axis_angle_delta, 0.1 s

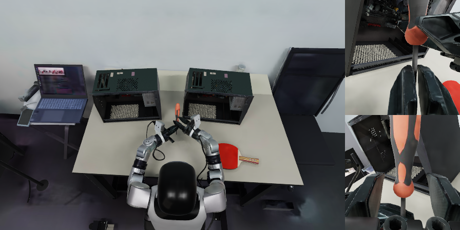R 397 10 190, 60 80 -2, 74 -56 -37, 40. L 378 13 154, 64 -77 -1, -72 -60 35, 4. Camera -165 13 1047, 57 2 -82, 6 -100 1

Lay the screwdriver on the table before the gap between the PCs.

right position: 0.0 0.0 0.0; rotation: -0.31 0.41 0.85 0.5; gripper: 0.0
left position: 0.0 0.0 0.0; gripper: 0.0
